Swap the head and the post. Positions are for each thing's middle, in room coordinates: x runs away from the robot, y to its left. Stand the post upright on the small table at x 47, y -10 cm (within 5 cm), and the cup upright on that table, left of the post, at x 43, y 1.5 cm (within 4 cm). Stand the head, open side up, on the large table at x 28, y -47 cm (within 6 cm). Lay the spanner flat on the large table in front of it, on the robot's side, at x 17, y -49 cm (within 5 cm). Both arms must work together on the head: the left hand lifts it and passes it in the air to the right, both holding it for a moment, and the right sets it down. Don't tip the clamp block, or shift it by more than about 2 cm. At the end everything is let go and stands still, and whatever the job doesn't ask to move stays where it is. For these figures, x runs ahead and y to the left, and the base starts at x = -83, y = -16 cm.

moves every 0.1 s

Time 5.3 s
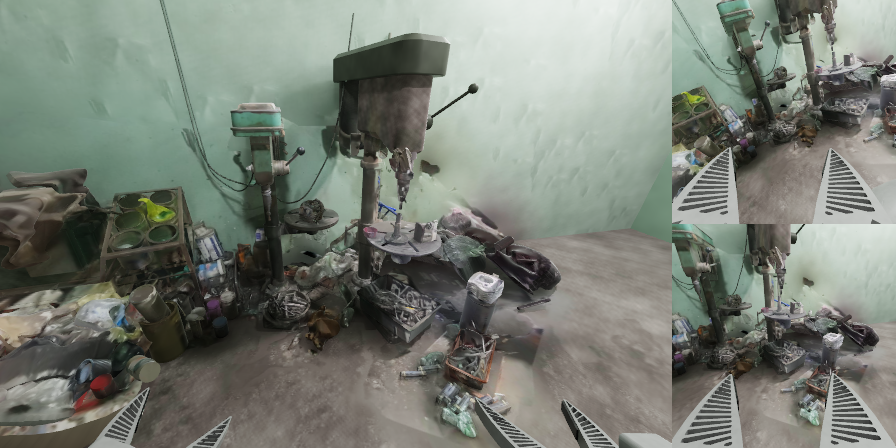C524 R571607311502533594600497498119e546537161 L442608307505538592594529483119e456538160 E500524

B505501497 E501499
B509503493
B514504490
B518505488
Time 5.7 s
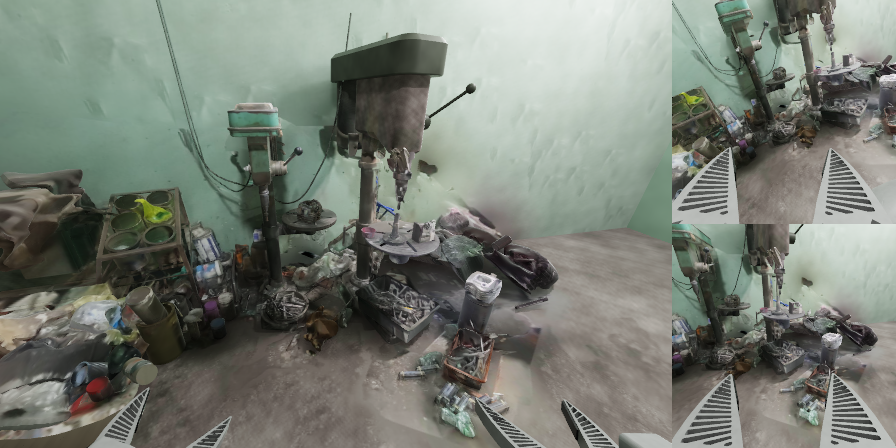C524 R571607311503533594600497498119e546537161 L442608308505538592594529483119e455538160 E500524

B520506488
B521507487
B521507487
B521507487
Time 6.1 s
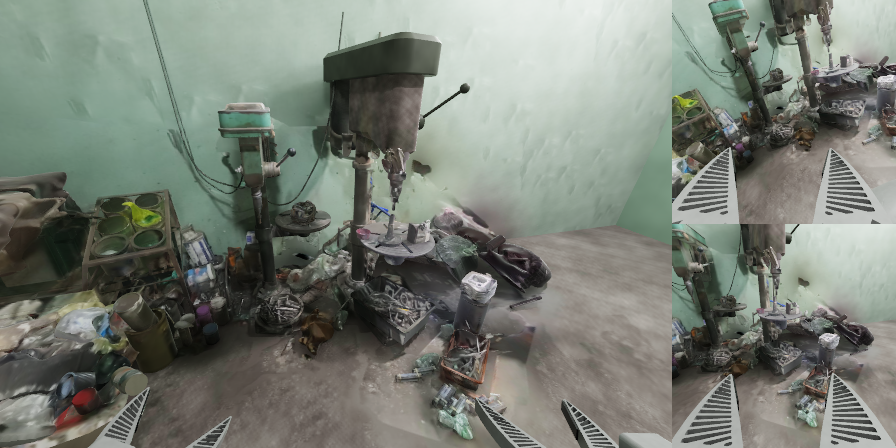C524 R569605314502533594600497499119e546535164 L441606309504538593594529484119e456536161 E500524

B521507487
B521507488
B521507488
B521507488
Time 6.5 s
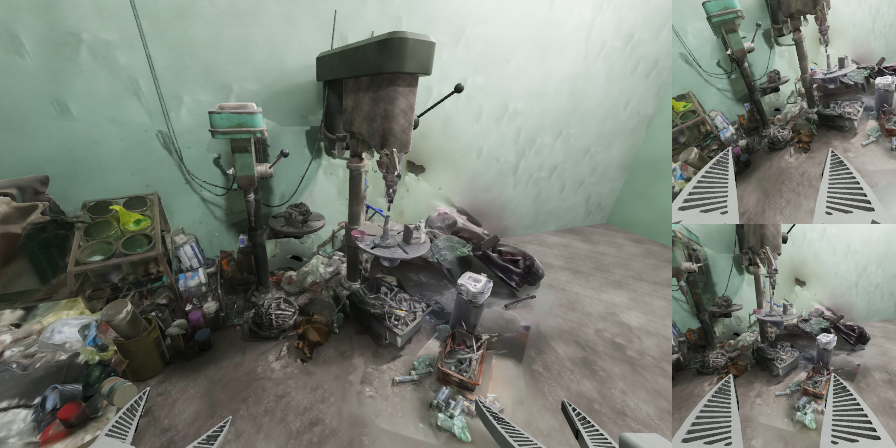C525 R570607313502533594600497499119e546537163 L441608309504538593594529484119e456538161 E500524

B521507487
B521507487
B521507487
B521507488
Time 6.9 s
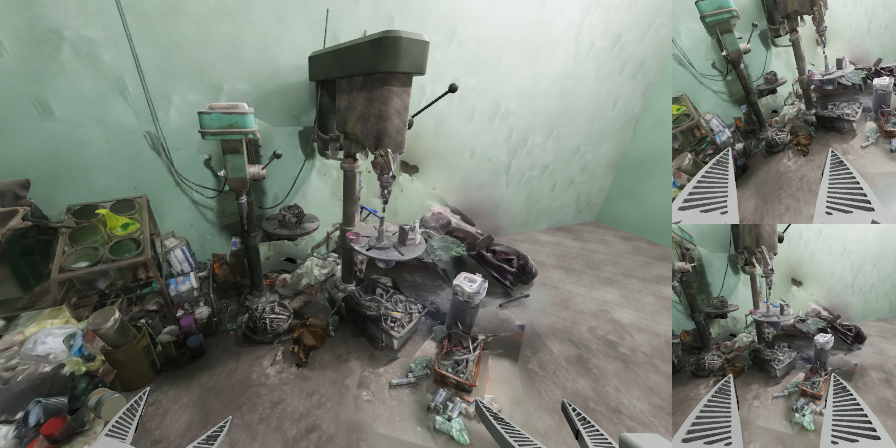C525 R569604310504533594600497497119e542535160 L440606308506538592594529482119e452535160 E500524

B521507488
B521508487
B522508487
B522508487
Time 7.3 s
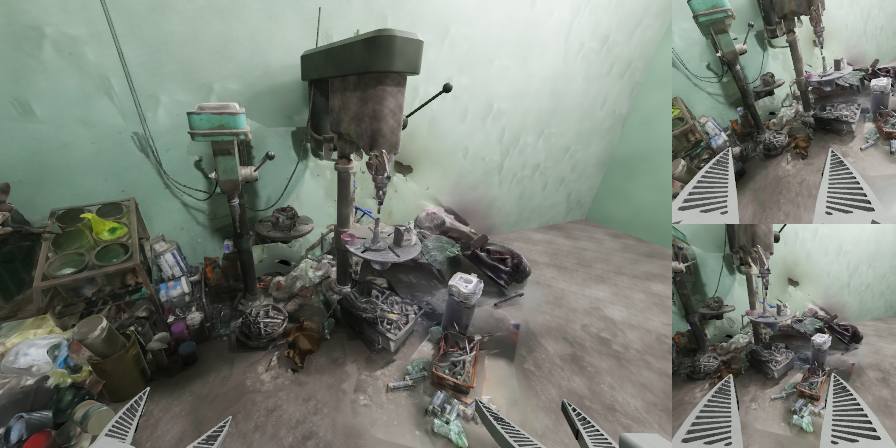C525 R570606310502533594600497498119e546536160 L442607307505538592594529483119e456537159 E500524

B522507488
B521507487
B521507487
B521507487
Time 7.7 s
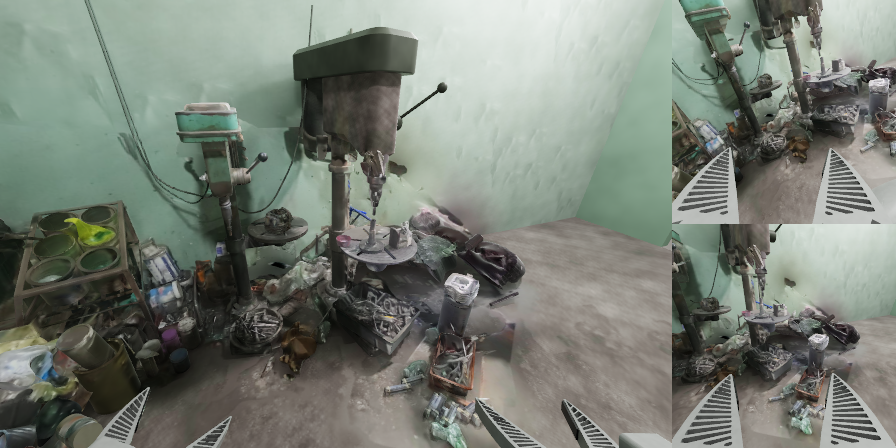C524 R574606314502533594600497499119e551536164 L445607309504538593594529484119e460537161 E500524

B521507488
B521507488
B521507488
B521507487
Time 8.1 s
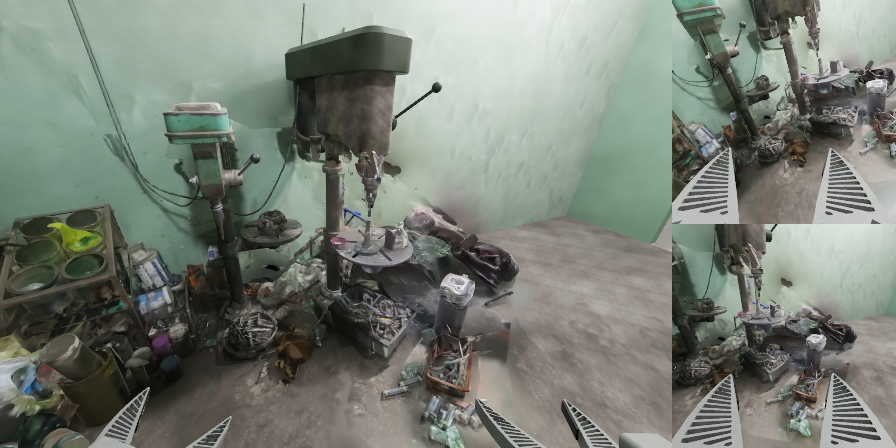C525 R572604314501533594600497499119e550534164 L444605310504538593594529484119e459535162 E500524

B521508487
B521508487
B521508487
B521507487
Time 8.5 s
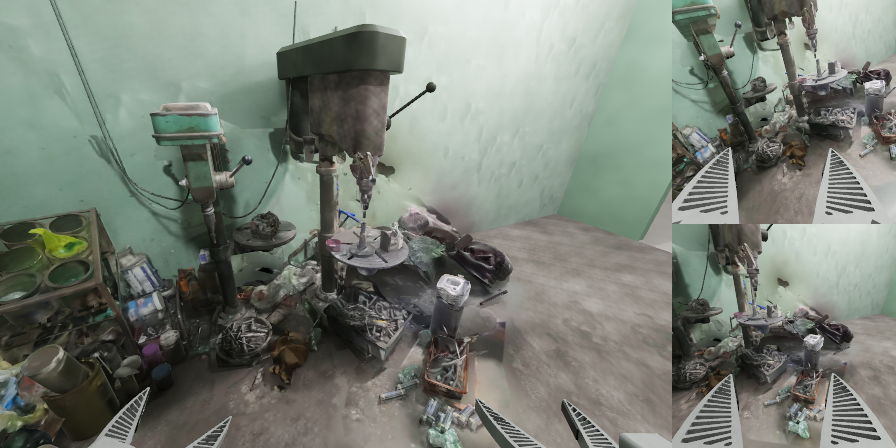C525 R571605314503533594600497498119e546535164 L443606311505538592594529483119e456536163 E500524

B521507487
B521507488
B521507488
B521508488
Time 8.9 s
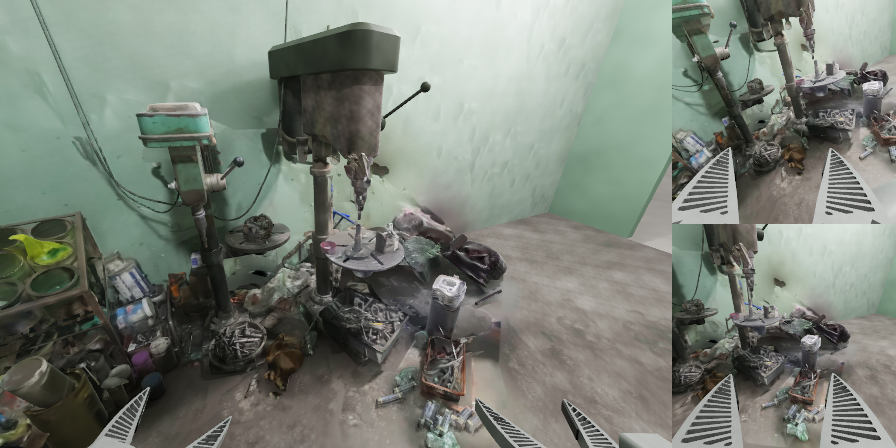C525 R571609315502533594600497499119e548539165 L443611311504538593594529484119e457540163 E500524

B521508488
B521508487
B521507487
B521507487
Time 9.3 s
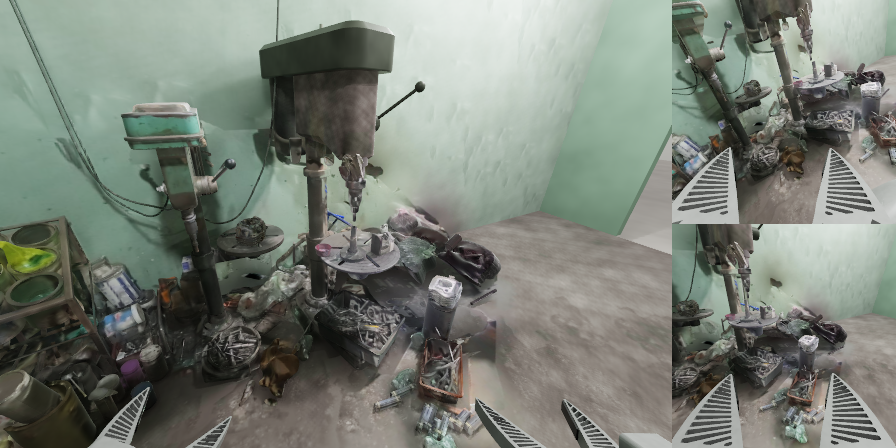C525 R572604313502533594600497498119e548534163 L444605309505538592594529483119e458535161 E500524

B521507487
B521507488
B521508488
B520508488
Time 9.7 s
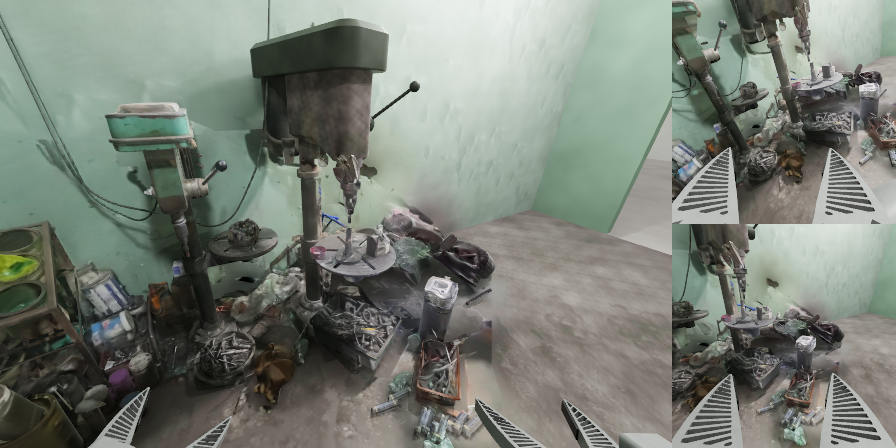C525 R570605316503533594600497498119e545535166 L441606313505538592594529483119e454536165 E500524

B520508487
B520508487
B521507487
B521507488
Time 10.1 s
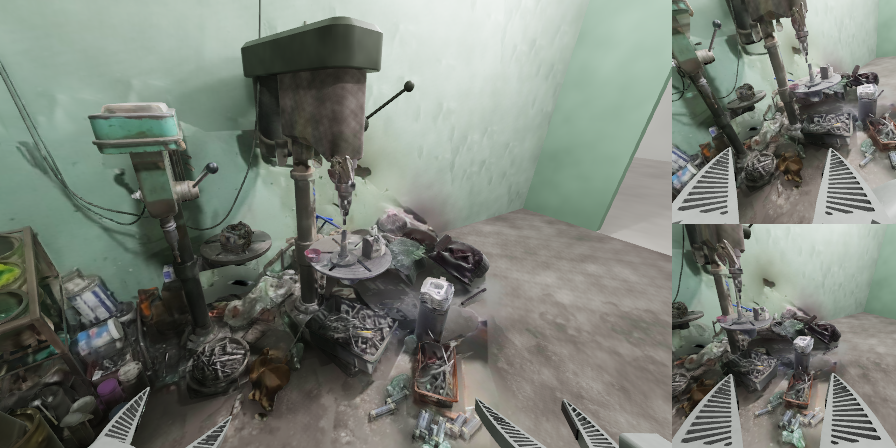C525 R575604310503533594600497498119e551534160 L447605307505538592594529483119e460535159 E500524

B521507488
B521507487
B521507487
B521507487
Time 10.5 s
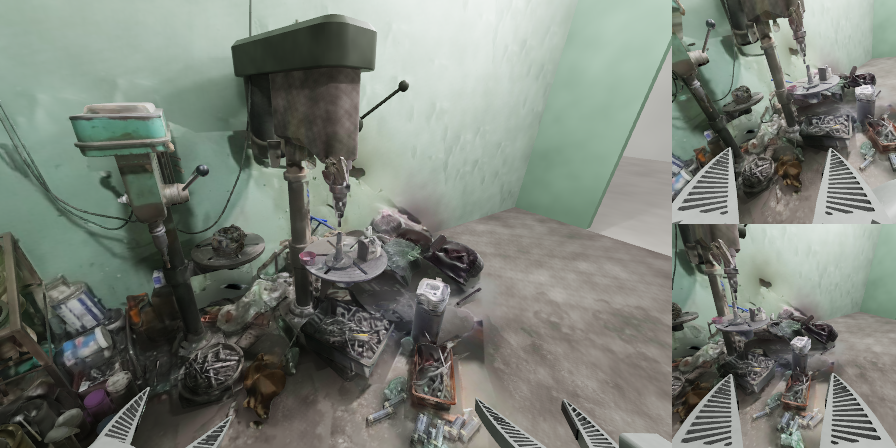C525 R571607313503533594600497498119e546538163 L443609310505538592594529483119e456538162 E500524

B521507488
B521507488
B521507487
B521506487
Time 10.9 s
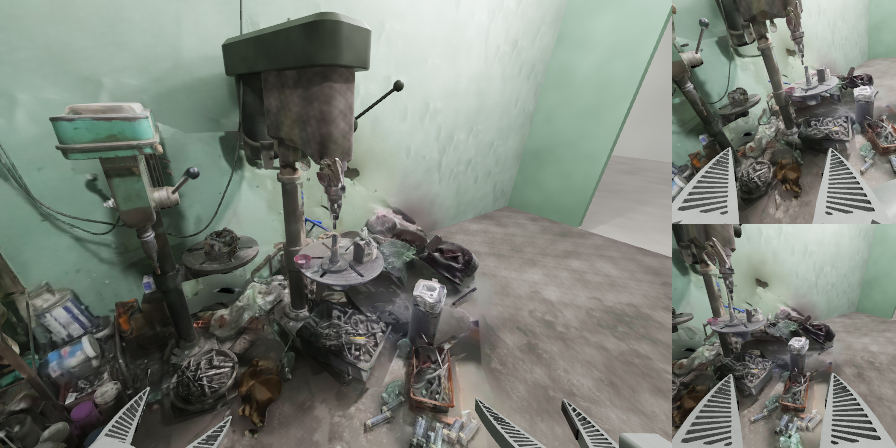C525 R573603311503533594600497498119e548534161 L445605308505538592594529483119e458535160 E500524

B521506487
B521506488
B521506488
B521506487
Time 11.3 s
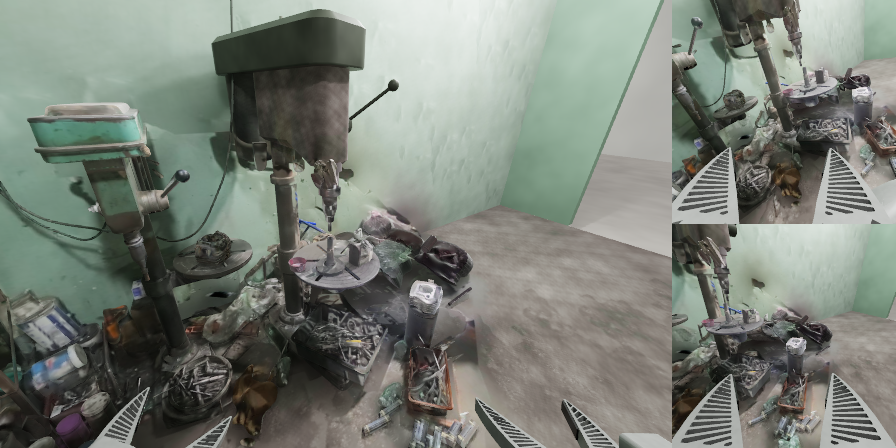C525 R570608311503533594600497498119e545539161 L441610308505538592594529483119e455539160 E500524

B522505487
B522505487
B522505487
B522505487
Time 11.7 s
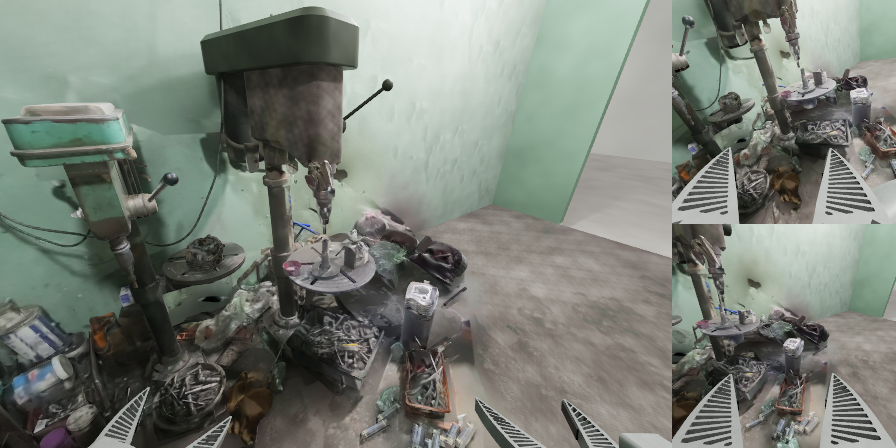C525 R571607313502533594600497499119e548538163 L443609309504538593594529484119e457538161 E500524

B522505488
B522505488
B521505488
B521505487
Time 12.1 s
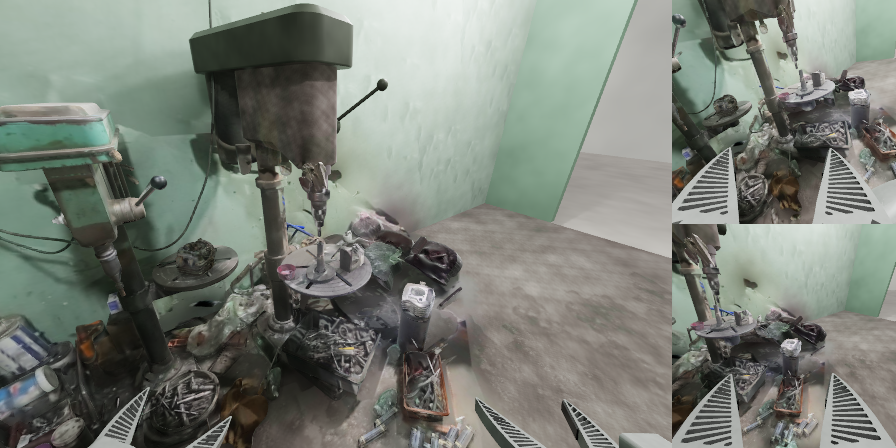C525 R572607313503533594600497498119e548537163 L444608310505538592594529483119e457538162 E500524

B521505487
B522505487
B522505488
B522505488
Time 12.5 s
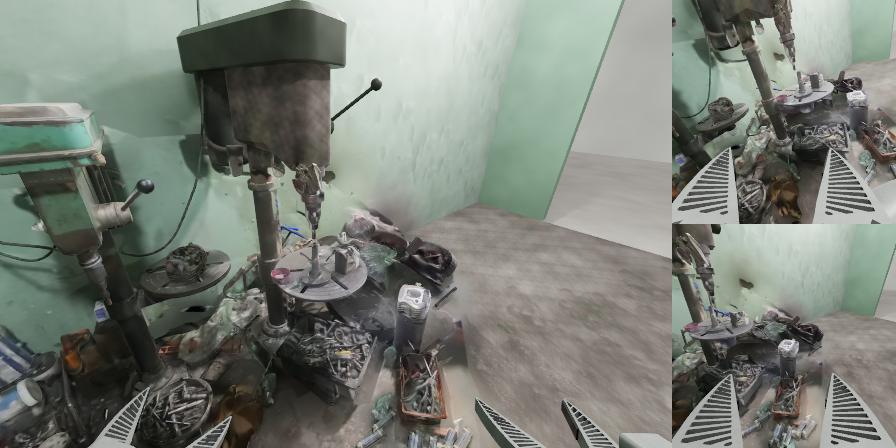C525 R571607313502533594600497499119e547537163 L442608309504538593594529484119e457538161 E500524

B522505488
B522505487
B522505487
B521505487
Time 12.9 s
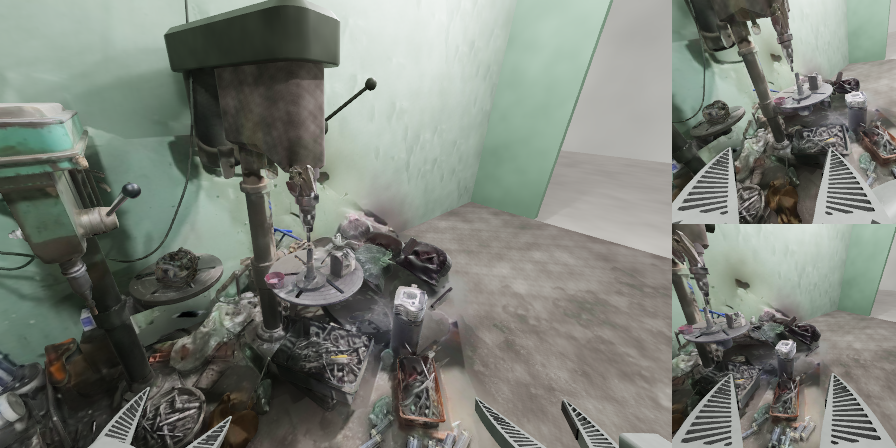C524 R575604310502533594600497499119e551534160 L446605306504538593594529484119e461535158 E500524

B521505487
B521505487
B522505487
B522506488
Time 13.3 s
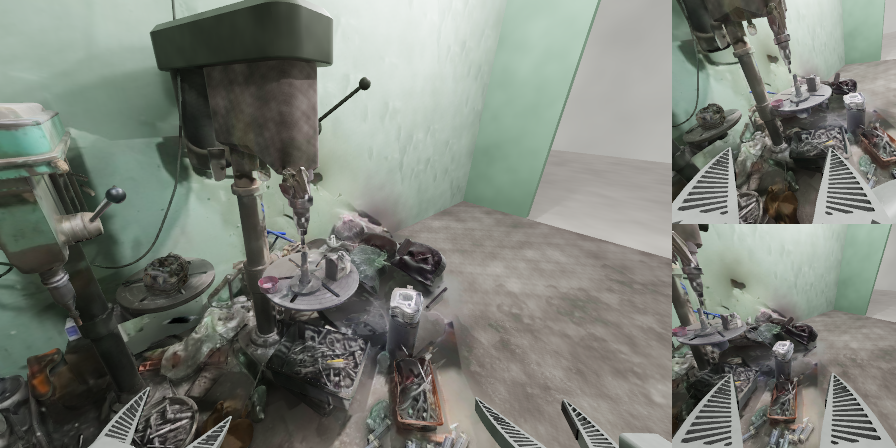C525 R567607312503533594600497498119e542537162 L439609310505538592594529483119e451538162 E500524

B522506488
B522506488
B522505487
B522505487
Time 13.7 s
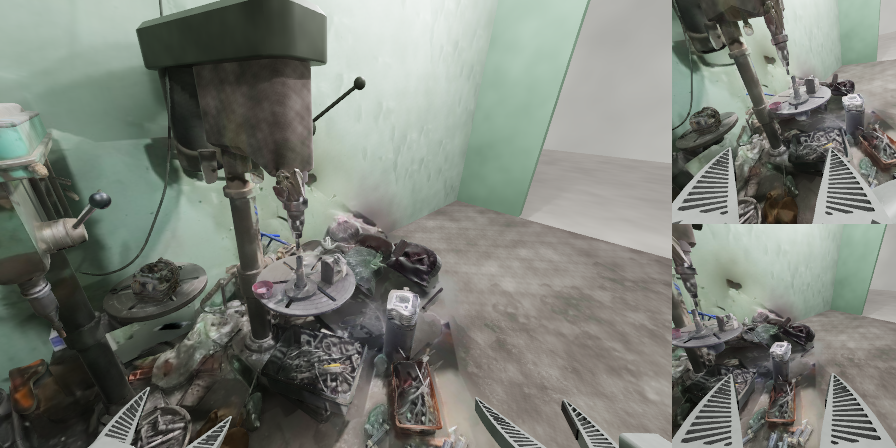C524 R566604314504533594600497497119e539534165 L437605313506538592594529482119e448535165 E500524

B522505487
B522505487
B521505488
B521506488
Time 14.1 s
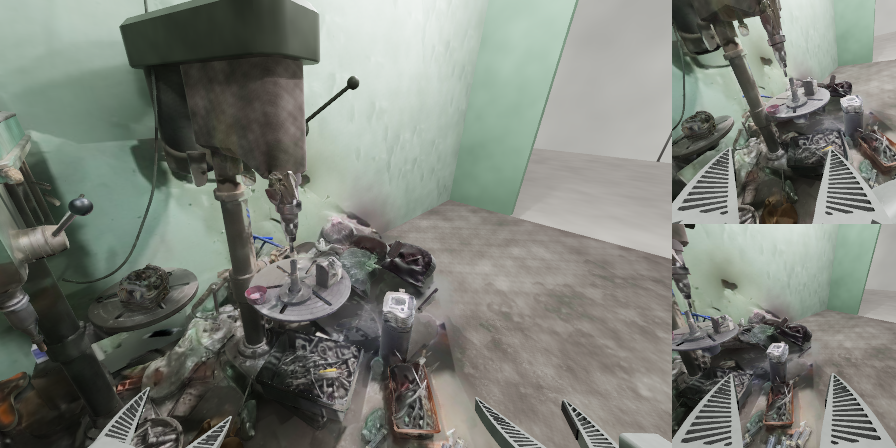C524 R568605317502533594600497499119e544536167 L439607313505538593594529484119e454536165 E500524

B521506488
B521506488
B522506487
B517504491
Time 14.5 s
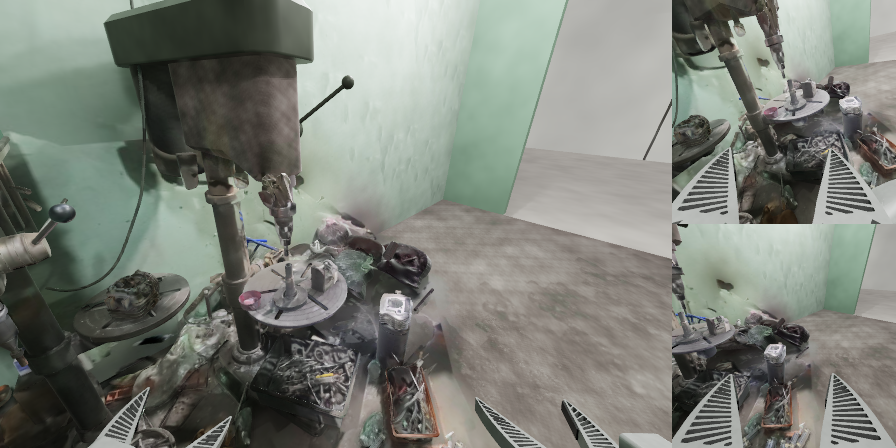C525 R570605314502533594600497499119e547535164 L442606310505538593594529484119e456536162 E500524

B512502495
B508501498
hold
hold
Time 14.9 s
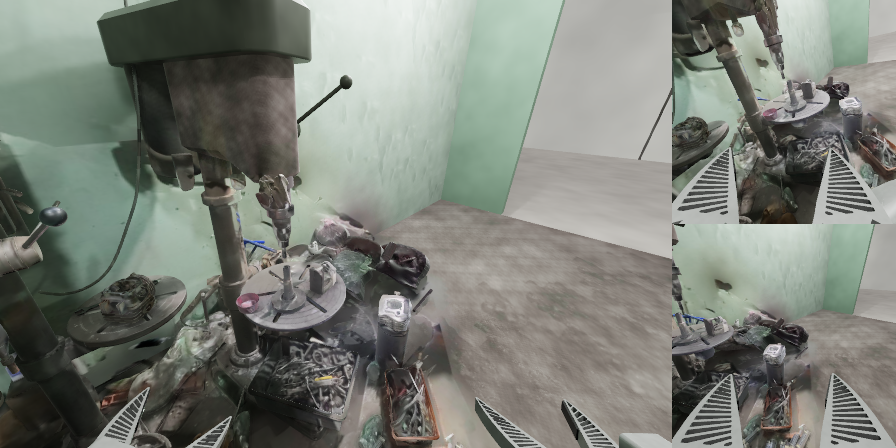C524 R571605312502533594600497499119e548535162 L442606308504538593594529484119e458536160 E500524

hold
hold
L495500504500500499460
L490499507500500498460
L489497510500499498474e474511500
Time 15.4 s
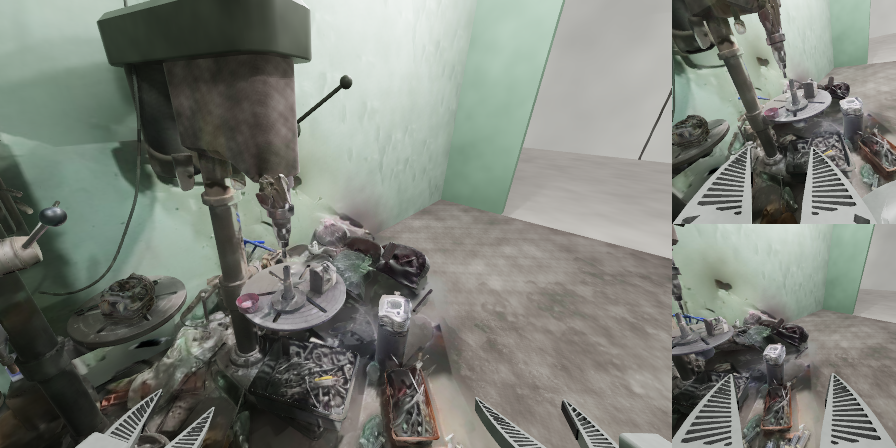C524 R571605312502533594600497499119e548535162 L440607309504538592595527485074e456539160 E500524

L489496510e467509500
L491497510500501498500
L490497510
L490497511500500498500e478512503
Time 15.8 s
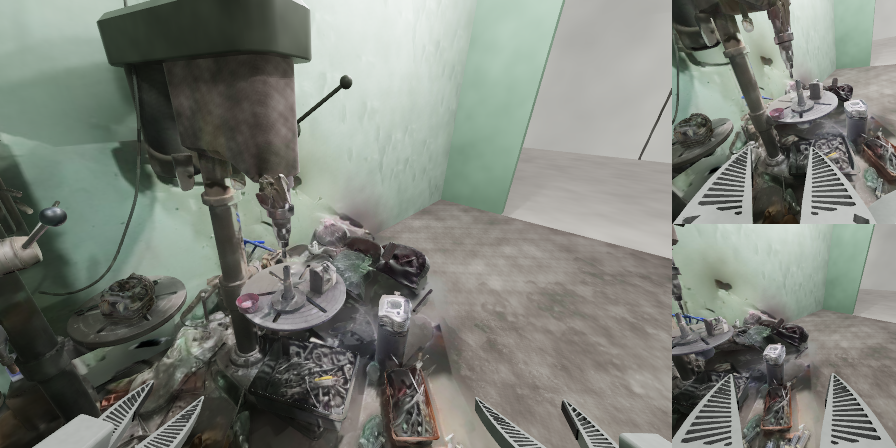C524 R571605312502533594600497499119e548535162 L435606312504538592596525485073e447543160 E500524

L491497510e475508503
L492497510500500498500
L490496510
L490496510500500498500e486512505
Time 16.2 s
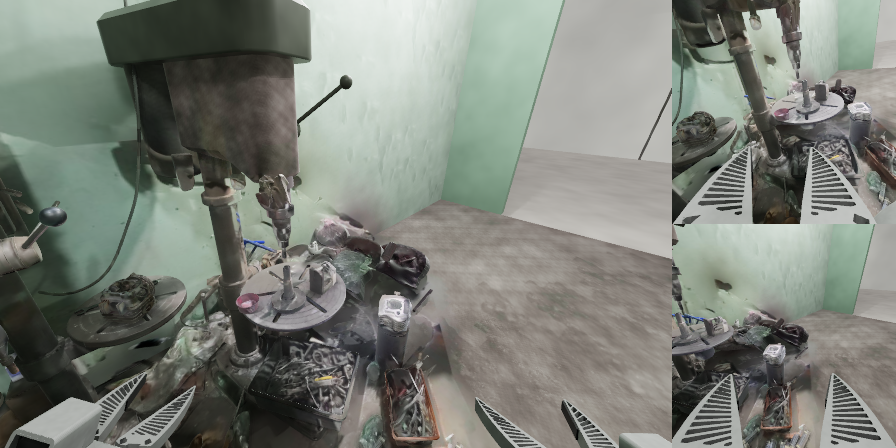C524 R571605312502533594600497499119e548535162 L430605316505538592597522486073e441548162 E500524

L490496510500500497500e483511505
L490497510
L489498510501500498500
L489499510
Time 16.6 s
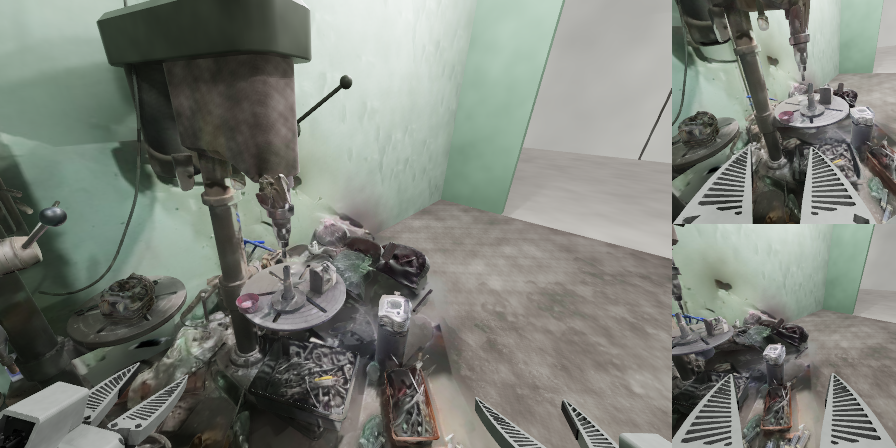C524 R571605312502533594600497499119e548535162 L425604319506538592597519486073e436552164 E500524

L490499509500500498500
L491498509
L490498509500500498500e485510507
L489498510500500497500e484509508
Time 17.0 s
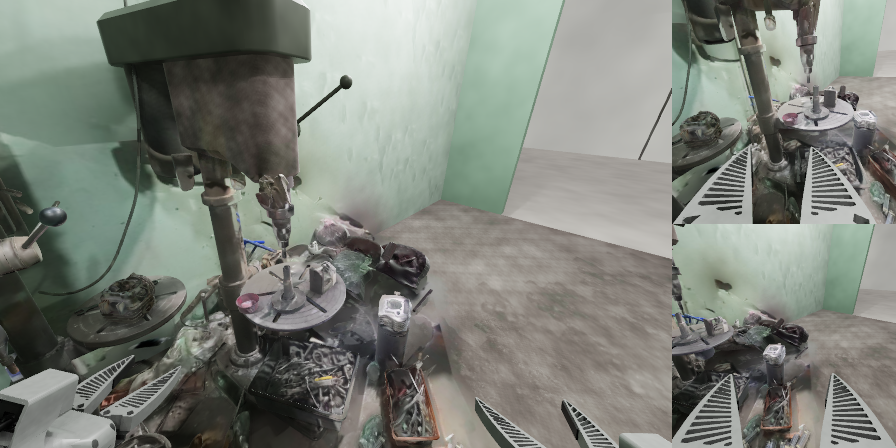C524 R571605312502533594600497499119e548535162 L421603322507538592598516486073e432557166 E500524

L488499510
L488499510500499498500
L489498509
L488498509500500498500
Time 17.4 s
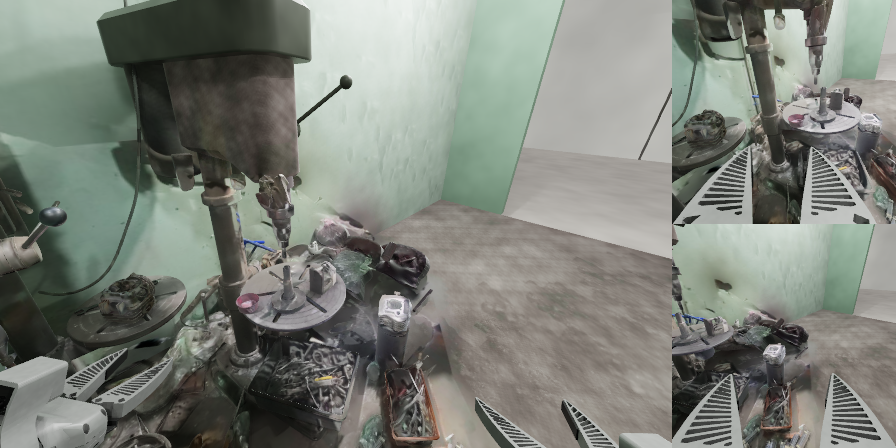C524 R571605312502533594600497499119e548535162 L416603326507537592598513488073e428562169 E500524

L490498509
L490499509499500498500e485506509
L490498509499499498500e484505509
L488499510500499498500
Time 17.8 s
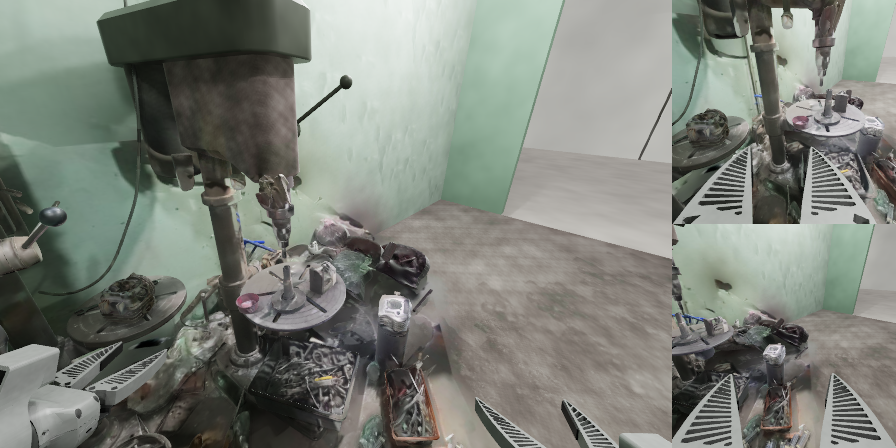C524 R571605312502533594600497499119e548535162 L412602329507538592599510488073e423564172 E500524

L488498510
L487498510500500498500
L489498509
L489498509500500498500
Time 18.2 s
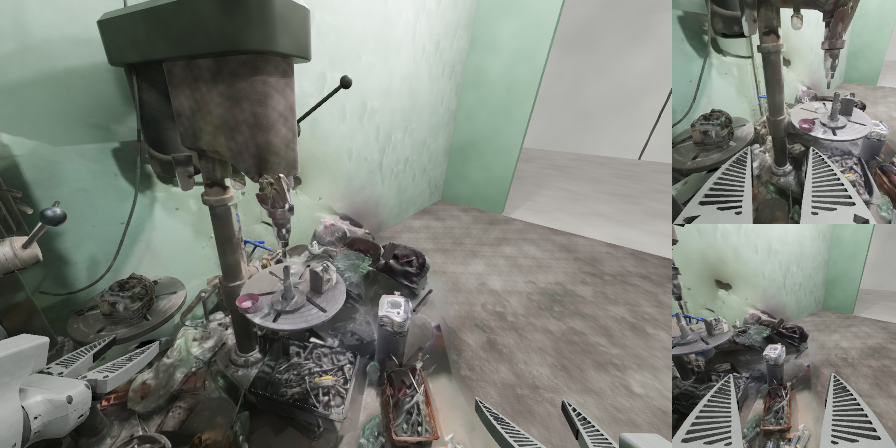C524 R571605312502533594600497499119e548535162 L407602332508538592599507489073e419568176 E500524

L491498508
L490499509500498498500
L490499510499497498500
L487499511499497499500e489506511
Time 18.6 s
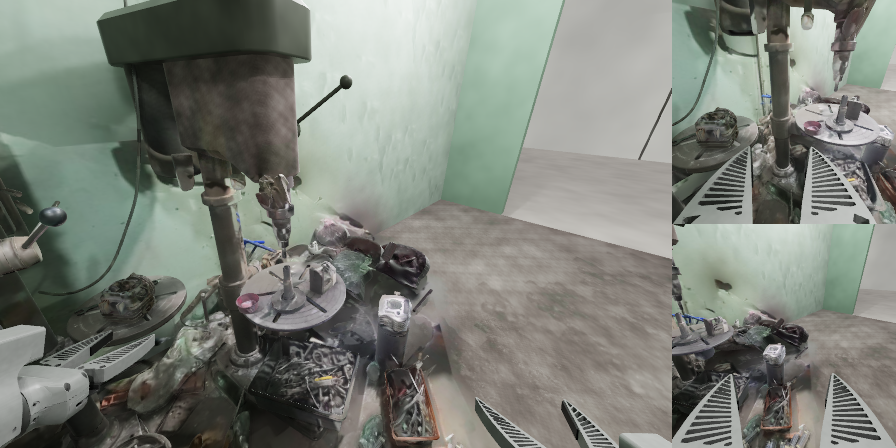C524 R571605312502533594600497499119e548535162 L403601336506538592600504491073e416571180 E500524

L488499511500497499500e489505511
L487499510500497499500
L488499510500497498500
L491499508
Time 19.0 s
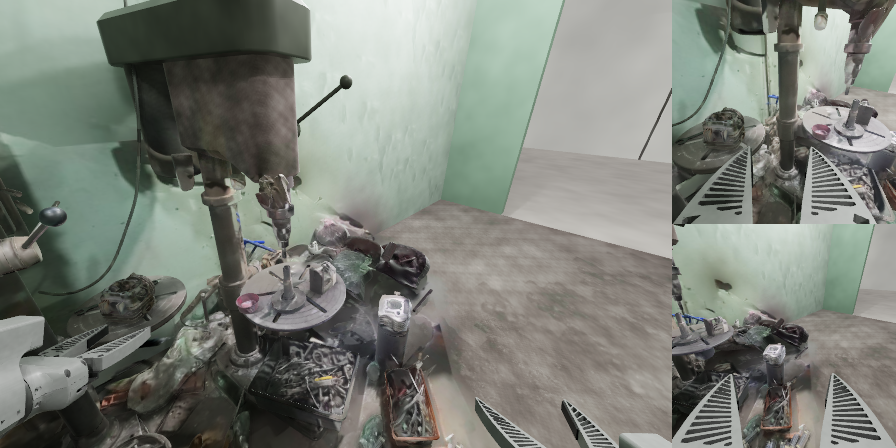C524 R571605312502533594600497499119e548535162 L399601339504538592600502495073e413574184 E500524

L491500508500496500500
L489501510499493500500
L492501512499493499500
L493499513500493500500
